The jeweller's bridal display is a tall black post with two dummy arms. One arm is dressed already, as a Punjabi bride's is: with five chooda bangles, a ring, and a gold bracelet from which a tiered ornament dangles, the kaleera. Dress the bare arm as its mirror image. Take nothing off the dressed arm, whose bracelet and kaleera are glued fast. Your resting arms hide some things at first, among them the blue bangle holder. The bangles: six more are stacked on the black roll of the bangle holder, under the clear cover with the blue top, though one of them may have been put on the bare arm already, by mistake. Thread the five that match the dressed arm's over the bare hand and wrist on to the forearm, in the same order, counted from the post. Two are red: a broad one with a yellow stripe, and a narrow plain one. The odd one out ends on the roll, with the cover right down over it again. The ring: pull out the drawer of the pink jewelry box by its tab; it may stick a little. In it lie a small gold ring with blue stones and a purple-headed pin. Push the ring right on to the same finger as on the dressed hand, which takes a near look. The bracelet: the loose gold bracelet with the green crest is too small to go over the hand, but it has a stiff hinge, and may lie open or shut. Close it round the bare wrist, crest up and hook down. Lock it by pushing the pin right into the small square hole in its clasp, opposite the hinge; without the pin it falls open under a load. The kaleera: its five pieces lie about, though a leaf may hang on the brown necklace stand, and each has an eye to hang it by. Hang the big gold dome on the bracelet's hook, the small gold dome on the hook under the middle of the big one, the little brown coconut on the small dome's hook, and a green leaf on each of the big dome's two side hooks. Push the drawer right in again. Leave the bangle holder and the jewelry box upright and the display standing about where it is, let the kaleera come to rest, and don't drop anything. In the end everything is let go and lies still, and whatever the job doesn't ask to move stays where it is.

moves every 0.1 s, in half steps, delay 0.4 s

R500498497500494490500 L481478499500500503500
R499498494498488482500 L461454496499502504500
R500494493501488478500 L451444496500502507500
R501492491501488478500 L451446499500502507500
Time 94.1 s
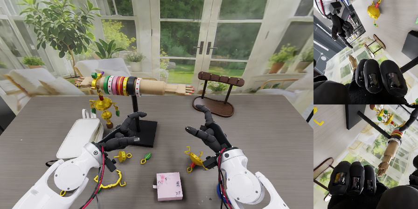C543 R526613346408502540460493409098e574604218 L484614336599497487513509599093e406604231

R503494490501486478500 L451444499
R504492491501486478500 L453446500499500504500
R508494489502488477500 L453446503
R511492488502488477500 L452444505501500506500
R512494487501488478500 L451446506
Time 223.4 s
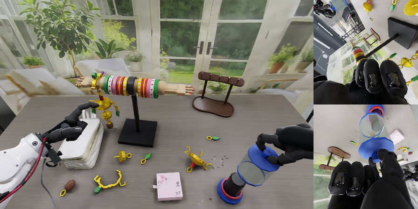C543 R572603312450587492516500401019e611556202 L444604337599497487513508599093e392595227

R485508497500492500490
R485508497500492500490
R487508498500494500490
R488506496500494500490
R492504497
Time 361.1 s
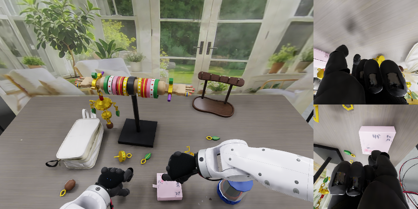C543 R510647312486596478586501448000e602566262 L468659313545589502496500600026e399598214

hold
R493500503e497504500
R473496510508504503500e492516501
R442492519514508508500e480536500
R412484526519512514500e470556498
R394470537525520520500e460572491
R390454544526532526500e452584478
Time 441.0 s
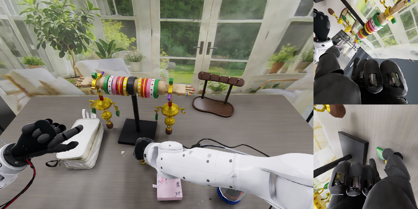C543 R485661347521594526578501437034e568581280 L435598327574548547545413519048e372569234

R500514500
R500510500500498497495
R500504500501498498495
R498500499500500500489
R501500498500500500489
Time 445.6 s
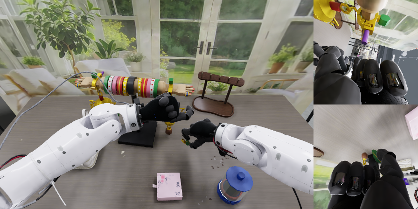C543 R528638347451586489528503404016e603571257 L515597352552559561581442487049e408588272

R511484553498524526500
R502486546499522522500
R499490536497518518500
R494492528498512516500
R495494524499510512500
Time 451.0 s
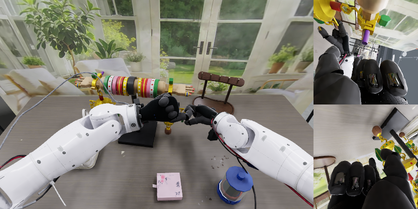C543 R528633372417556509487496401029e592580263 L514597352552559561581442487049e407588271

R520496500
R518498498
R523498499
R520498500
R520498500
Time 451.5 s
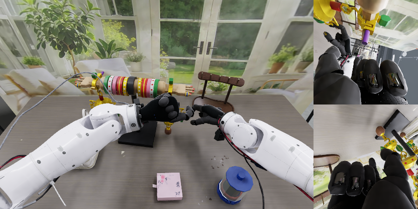C543 R534632371417556509487496401029e594579261 L514597352552559561581442487049e407588271

R520498500
R520498500
R514498501
R509498501
hold
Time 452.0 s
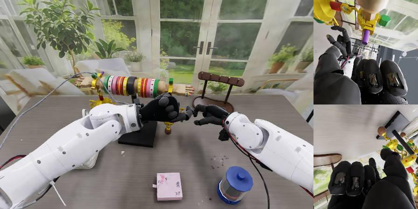C543 R538631371417556509487496401029e596578260 L514597352552559561581442487049e407588271

hold
hold
hold
hold
R523494499500500500529 L500488480500500500511
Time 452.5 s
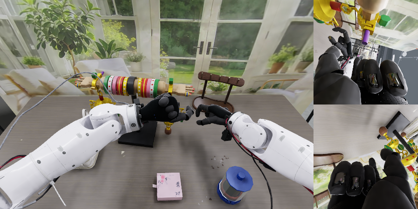C543 R540631371417556509487496401029e597577260 L514597352552559561581442487049e407588271

R540488499500500500529 L500480463500500500511
R550486502501502498515 L500478456500502500506
R529490501 L500486473
R522492501 L500488480
R519492501 L500488480
R523492502 L501488478
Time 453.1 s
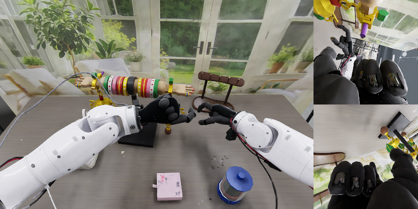C543 R546630370417556509487496401057e598576259 L514594347552560561581443487058e405589269

R520492502 L500490483
R516492502 L499492484
R516492502 L498492486
R516492502 L501492486
R516494502 L501492486
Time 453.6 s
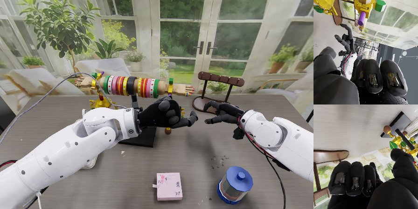C543 R550628370418556509487496401057e600574258 L514592342552560561581443487058e402589267

R510496503 L500494490
R503496502 L500496497
hold
hold
hold
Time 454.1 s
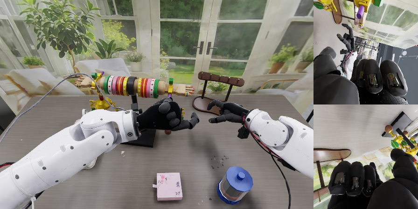C543 R554627370418556509487496401057e601573257 L514591339552560561581443487058e401589265

hold
hold
hold
hold
hold
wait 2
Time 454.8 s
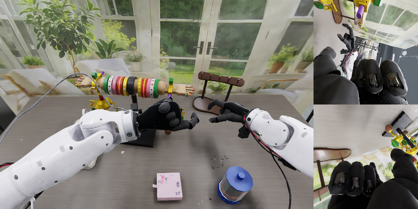C543 R554627371418556509487497401057e601573257 L514590339552560561581443487058e400589265

hold
hold
hold
hold
hold
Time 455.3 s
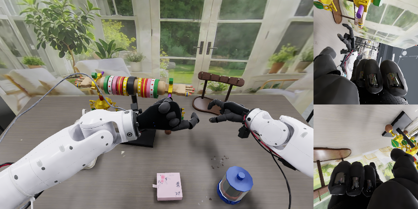C543 R554627371418556509487497401057e601573257 L514590339552560561581443487058e400589265

hold
hold
hold
hold
hold
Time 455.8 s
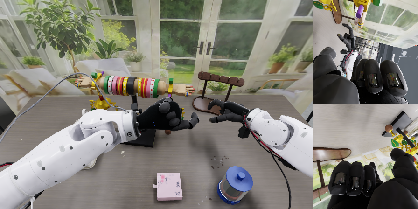C543 R554627371418556509487497401057e601573257 L514590339552560561581443487058e400589265

hold
hold
hold
hold
hold
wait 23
done
